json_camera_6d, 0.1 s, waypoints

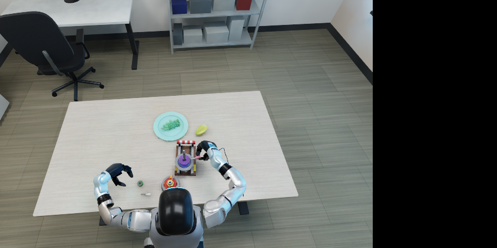R 74 189 1170, -72 61 32, -30 -69 65, 14, tips -53 71 112, -48 90 118, -62 49 36. L -312 300 1097, 50 72 48, 51 -70 50, 43, tips 4 55 125, 4 107 131, 42 42 54. Camera 1215, -1 -56 -83
{"right": {"position": [0.074, 0.189, 1.170], "rotation": [-0.621, -0.380, -0.685, -0.297, -0.695, 0.655], "gripper": 0.014, "thumb": [-0.053, 0.071, 0.112], "index": [-0.048, 0.090, 0.118], "middle": [-0.062, 0.049, 0.036]}, "left": {"position": [-0.312, 0.300, 1.097], "rotation": [-0.697, 0.007, 0.717, 0.510, -0.699, 0.502], "gripper": 0.043, "thumb": [0.004, 0.055, 0.125], "index": [0.004, 0.107, 0.131], "middle": [0.042, 0.042, 0.054]}}

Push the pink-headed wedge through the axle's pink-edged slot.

{"right": {"position": [0.066, 0.181, 1.168], "rotation": [-0.618, -0.373, -0.692, -0.277, -0.721, 0.636], "gripper": 0.000, "thumb": [-0.053, 0.071, 0.112], "index": [-0.048, 0.091, 0.118], "middle": [-0.062, 0.049, 0.036]}, "left": {"position": [-0.312, 0.300, 1.097], "rotation": [-0.696, 0.008, 0.718, 0.509, -0.700, 0.501], "gripper": 0.048, "thumb": [0.004, 0.056, 0.125], "index": [0.004, 0.106, 0.131], "middle": [0.042, 0.042, 0.054]}}
